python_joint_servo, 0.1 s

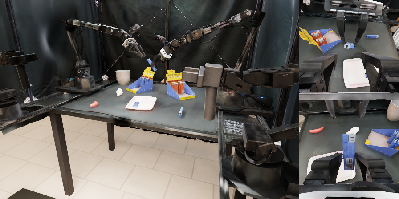R joints -1 -16 37 2 15 0, 6 -39 217, 1 80 -60, 100 -3 -3, 24. L joints 1 -17 28 3 24 -7, 8 30 270, 1 -81 -59, -100 -6 6, 46. Camera -979 -378 350, 89 33 -32, 35 -94 0
right.servo_j([-0.017, -0.275, 0.639, 0.030, 0.255, -0.003])
right.gripper.move(0.024)
left.servo_j([0.017, -0.290, 0.493, 0.051, 0.418, -0.125])
left.gripper.move(0.046)

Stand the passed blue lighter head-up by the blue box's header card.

right.servo_j([-0.008, -0.278, 0.620, 0.039, 0.251, -0.033])
right.gripper.move(0.000)
left.servo_j([0.000, -0.291, 0.484, 0.067, 0.418, -0.139])
left.gripper.move(0.047)
